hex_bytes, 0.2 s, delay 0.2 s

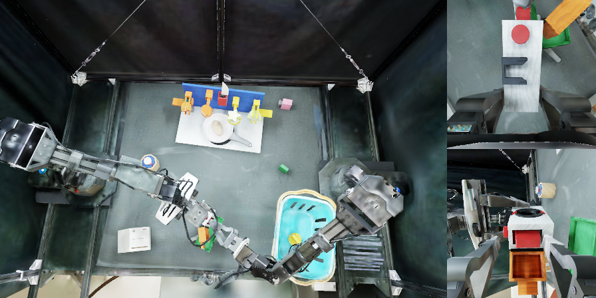R -22 859 37, -79 17 58, 17 98 -5, 53. L -102 882 98, 28 95 -12, -58 7 -81, 40. Camera 1043, 1 95 30, 100 -1 0

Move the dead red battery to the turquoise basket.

7FE7FF8058008008001DF800800800800800800FFF
